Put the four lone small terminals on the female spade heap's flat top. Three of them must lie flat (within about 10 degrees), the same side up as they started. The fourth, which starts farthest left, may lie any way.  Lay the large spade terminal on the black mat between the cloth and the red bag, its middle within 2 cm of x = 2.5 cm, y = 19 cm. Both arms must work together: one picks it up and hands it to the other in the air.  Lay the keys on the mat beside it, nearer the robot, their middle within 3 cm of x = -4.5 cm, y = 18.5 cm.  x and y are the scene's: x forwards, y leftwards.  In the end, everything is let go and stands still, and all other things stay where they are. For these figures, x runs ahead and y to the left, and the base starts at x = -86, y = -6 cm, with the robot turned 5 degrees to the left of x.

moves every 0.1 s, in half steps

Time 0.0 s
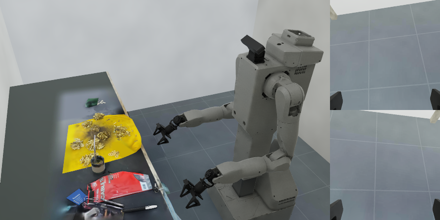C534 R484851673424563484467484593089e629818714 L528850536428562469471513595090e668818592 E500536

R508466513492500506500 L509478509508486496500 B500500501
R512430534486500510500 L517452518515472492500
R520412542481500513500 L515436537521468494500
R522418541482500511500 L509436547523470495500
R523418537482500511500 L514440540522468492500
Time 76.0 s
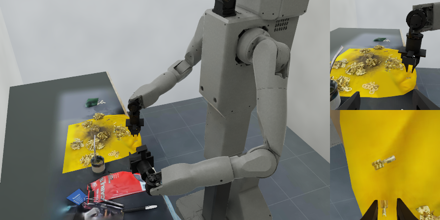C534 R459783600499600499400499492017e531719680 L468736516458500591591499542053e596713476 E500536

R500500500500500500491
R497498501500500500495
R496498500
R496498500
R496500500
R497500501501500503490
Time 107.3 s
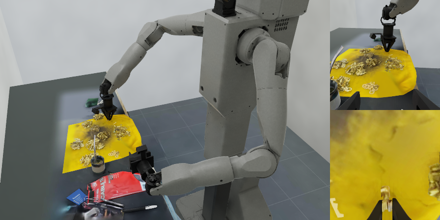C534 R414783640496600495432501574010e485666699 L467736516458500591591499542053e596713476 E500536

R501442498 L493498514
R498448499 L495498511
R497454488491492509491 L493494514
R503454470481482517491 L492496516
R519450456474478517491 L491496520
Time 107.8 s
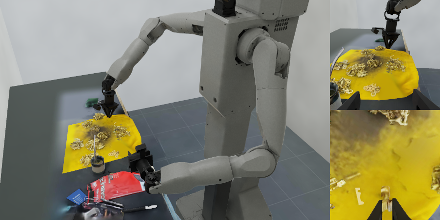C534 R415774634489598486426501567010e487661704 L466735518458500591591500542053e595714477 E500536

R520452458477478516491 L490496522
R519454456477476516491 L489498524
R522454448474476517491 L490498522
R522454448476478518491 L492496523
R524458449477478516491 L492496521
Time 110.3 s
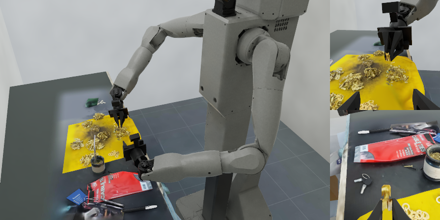C534 R443747572518533407402509485010e489673698 L458736536458500591591500542053e588717485 E500536

R518486453481486498491 L492496516
R524478445474482499491 L492498516
R509486462482490500491 L494498513
R518486458483488499491 L496498514
R520480457481486498491 L494498513
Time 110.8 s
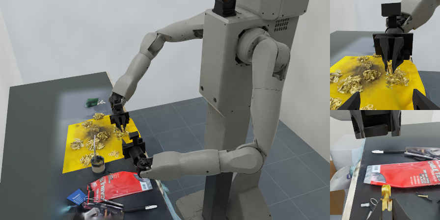C534 R448744561530517406405506471010e486680689 L457735539458500591591500542053e587718486 E500536

R512482459480488500491 L494500513
R509488471489492499491e501522474 L496498509
R508490479492494498491 L496498509
R510492483492492498491 L497498507
R506492483491494500491 L497498507
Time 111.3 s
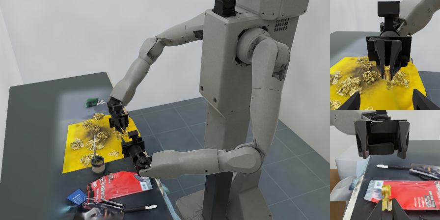C534 R450741555536507407407502464010e486685683 L456735541458500591591500542053e586718487 E500536

R506492483492496498491 L497500507
R508490484492494498491 L497500505
R504490486494494499491 L497498505
R501490487494496499491 L497500505
R502488486494496499491 L497500507
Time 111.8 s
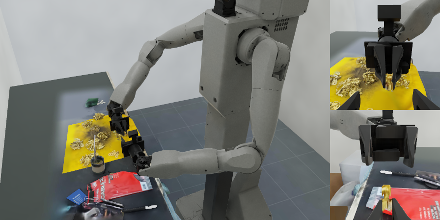C534 R452741551541502409409500459010e485688679 L456735541458500591591500542053e586718487 E500536

R501490489 L497498505
R500492496 L498500504
R497492501
R496492505
R496492505
R496492503
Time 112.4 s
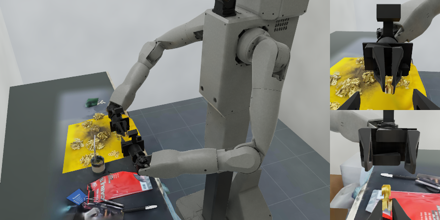C534 R453741550542501409409500458010e485688677 L455735542458500591591500542053e586718487 E500536

R497492501
R500494500
R497496501
R499496502
R500496500
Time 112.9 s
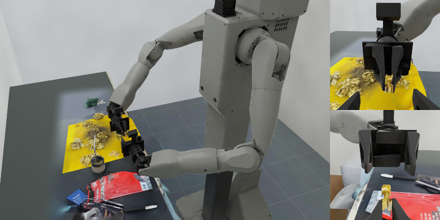C534 R453740550542500409409500458010e485688677 L455735542458500591591500542053e585718488 E500536

hold
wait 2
L496498514500500500475
L494498528500500500475
L494498532500502500487
L496496527
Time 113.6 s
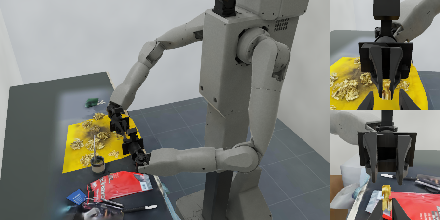C534 R453740550542500409409500458010e485688677 L454736547458500591591499542026e584719489 E500536

L494494517
L494496513
L493496514
L492496516
L493496514
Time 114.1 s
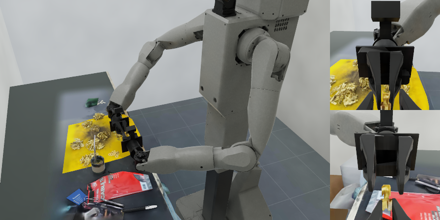C534 R453740550542500409409500458010e485688677 L453736550459500591591500541026e583720491 E500536

L496496509
L498498504
hold
hold
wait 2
L500498500500500500486
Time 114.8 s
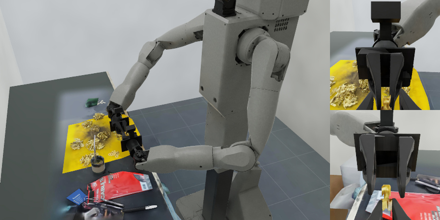C534 R453740550542500409409500458010e485688677 L452736551459500591591500541023e582720492 E500536

L500498500500500500486
L500498500500500500494
hold
hold
hold
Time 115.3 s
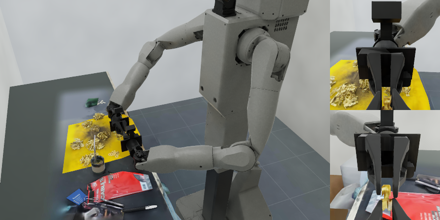C534 R453740550542500409409500458010e485688677 L452736551458500591591500542012e582720492 E500536

L500498500500500500488
L500498500500500500488
L502498501500500500493
L502498501500500500493
L500496500500500500493
L500496500
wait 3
R500498500498500499514
hold
